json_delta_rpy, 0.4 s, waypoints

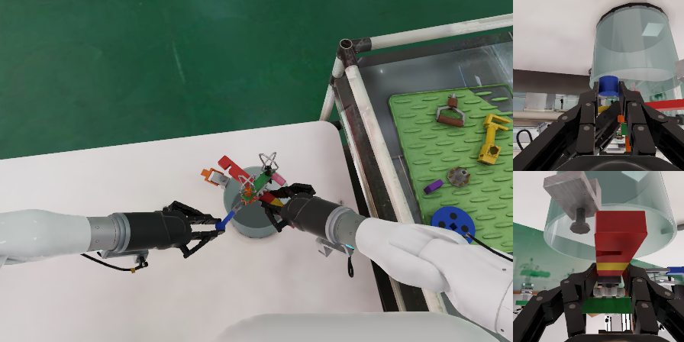R 546 -25 164, 46 53 -71, -75 66 1, 26. L 479 86 164, 25 -66 -71, 93 37 -1, 21. Camera 235 -3 1037, 40 1 -92, 2 -100 0

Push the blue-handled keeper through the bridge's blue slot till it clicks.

{"right": {"position": {"x": 0.0, "y": 0.7, "z": -0.3}, "rotation": {"roll": -0.2, "pitch": -0.2, "yaw": -0.1}, "grip": 0.00}, "left": {"position": {"x": 6.9, "y": -11.6, "z": 4.3}, "rotation": {"roll": -0.7, "pitch": -0.1, "yaw": -1.7}, "grip": 0.00}}
